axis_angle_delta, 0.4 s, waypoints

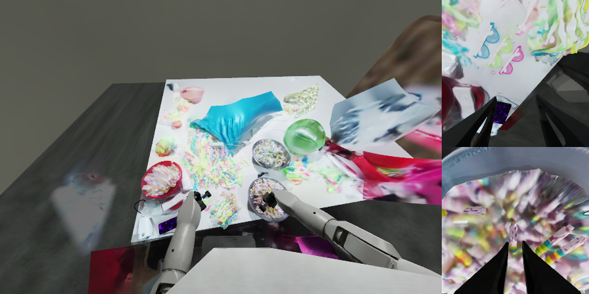R 392 -297 104, -1 -1 -100, 77 64 -1, 22. L 356 222 187, 0 0 -100, -77 -64 0, 62. Base. Camera 159 59 1157, 60 1 -80, 0 -100 -1

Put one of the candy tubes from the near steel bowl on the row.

right position: 0.0 0.0 -0.2; rotation: 0.24 -0.79 -0.57 0.6; gripper: 0.0
left position: 0.0 0.0 0.0; rotation: -0.23 0.04 -0.97 0.5; gripper: 6.3
base: 0.0 -0.1 0.0
